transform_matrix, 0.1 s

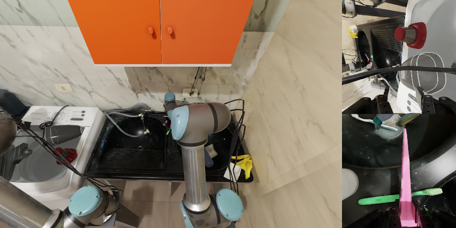R 587 -38 42, -1 -1 -100, -83 56 0, 25. L 361 795 294, 27 -74 -62, 2 65 -76, 50. Camera -120 -48 971, 67 0 -75, 2 -100 2
right matrix: -0.557 -0.831 -0.005 0.587 -0.831 0.557 -0.006 -0.038 0.008 0.001 -1.000 0.042; gripper: 0.025
left matrix: -0.962 0.018 0.274 0.361 -0.197 0.647 -0.736 0.795 -0.191 -0.762 -0.619 0.294; gripper: 0.050

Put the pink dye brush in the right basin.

right matrix: -0.717 -0.697 -0.006 0.539 -0.697 0.717 -0.005 -0.122 0.008 0.001 -1.000 0.048; gripper: 0.000
